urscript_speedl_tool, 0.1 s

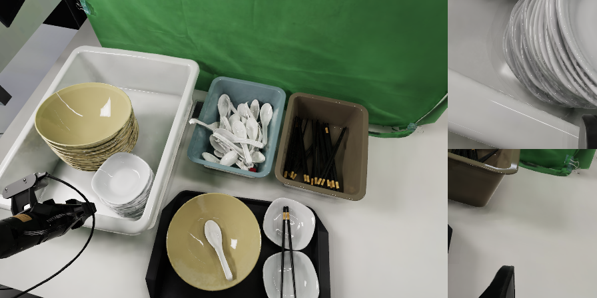R 307 604 -37, 32 25 92, 92 -31 -24, 100. L -294 581 175, 25 82 51, 90 -39 18, 18. Camera 774, -1 88 48, 100 1 0

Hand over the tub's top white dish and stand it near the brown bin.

speedl(in_tool([0.000, 0.000, 0.000, 0.00, 0.00, 0.00]), a=5) # right
rq_move(0) # right
speedl(in_tool([0.104, -0.028, 0.029, -0.29, -0.50, -0.97]), a=5) # left
rq_move(211) # left
